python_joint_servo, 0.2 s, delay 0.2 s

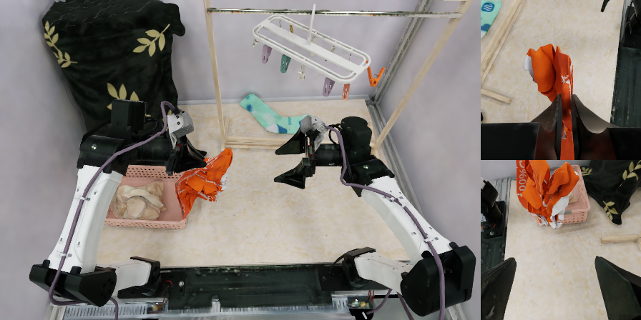R joints 15 63 53 -7 -67 -12, 235 -84 293, 13 99 -11, 99 -14 -8, 88. L joints -14 72 90 -64 57 37, 221 118 344, 18 -90 -39, -98 -22 5, 9. Camera -184 18 932, 56 0 -83, -3 -100 -2
right.servo_j([0.255, 1.107, 0.931, -0.124, -1.178, -0.201])
right.gripper.move(0.088)
left.servo_j([-0.237, 1.260, 1.566, -1.114, 0.987, 0.648])
left.gripper.move(0.009)

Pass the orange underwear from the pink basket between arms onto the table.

right.servo_j([0.275, 1.152, 0.998, -0.149, -1.246, -0.258])
left.servo_j([-0.319, 1.247, 1.562, -1.021, 0.981, 0.600])
left.gripper.move(0.000)
